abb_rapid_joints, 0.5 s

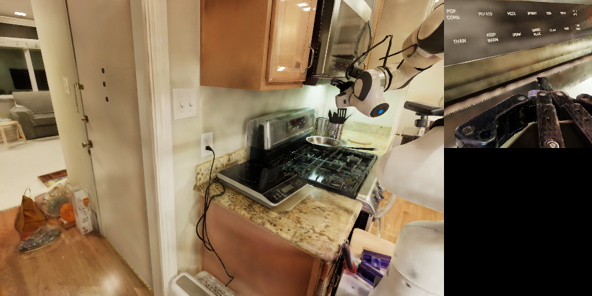R joints -104 25 42 -98 147 137 30, 377 -742 510, 67 -68 28, -63 -73 -27, 0. Camera 134 526 533, 56 -76 -33, -80 -60 3
MoveAbsJ [-103.6,24.6,41.8,-98.3,147.2,136.5,29.5], vmax, fine, tool0;
g_MoveTo 0.0;

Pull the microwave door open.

MoveAbsJ [-102.6,24.8,42.2,-95.9,147.0,139.8,29.8], vmax, fine, tool0;
g_MoveTo 0.4;
